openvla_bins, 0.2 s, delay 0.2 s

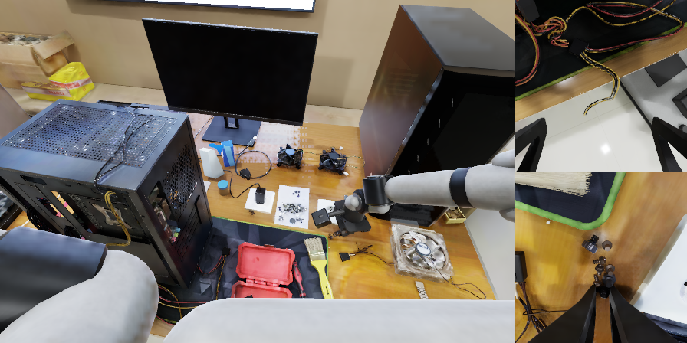R 257 179 754, 1 70 71, -15 -70 69, 11. L -341 322 504, 29 31 91, 82 41 -40, 89. Base. Camera 678, 0 -70 -72

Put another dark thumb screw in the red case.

121 122 117 128 124 128 17 128 128 128 128 128 128 255 128 128 128
